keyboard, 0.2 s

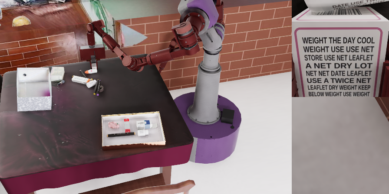R 128 1716 2625, -33 94 11, 29 -1 96, 92. L -348 1327 2060, 1 100 0, -99 1 -17, 30. Base. Head 43 48. Camera 1344, 0 61 79, 100 0 0

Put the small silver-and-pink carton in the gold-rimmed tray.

L> r1 x6
